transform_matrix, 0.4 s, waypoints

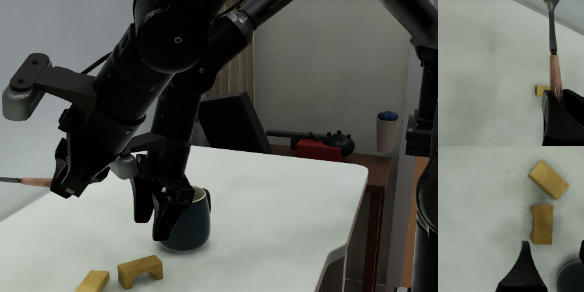R 378 65 89, 19 17 -97, 78 -63 4, 55. L 387 242 219, 63 -12 -77, 23 -92 33, 11. Camera 45 715 439, 32 -90 -31, -94 -33 0
right matrix: 0.599 0.778 0.193 0.378 0.760 -0.627 0.170 0.065 0.253 0.045 -0.966 0.089; gripper: 0.055
left matrix: 0.741 0.227 0.632 0.387 0.380 -0.918 -0.115 0.242 0.554 0.325 -0.766 0.219; gripper: 0.011

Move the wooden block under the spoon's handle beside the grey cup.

right matrix: 0.619 0.771 0.148 0.378 0.752 -0.636 0.174 0.065 0.229 0.004 -0.973 0.074
left matrix: 0.725 0.191 0.662 0.397 0.194 -0.978 0.070 0.302 0.661 0.078 -0.746 0.201; gripper: 0.000
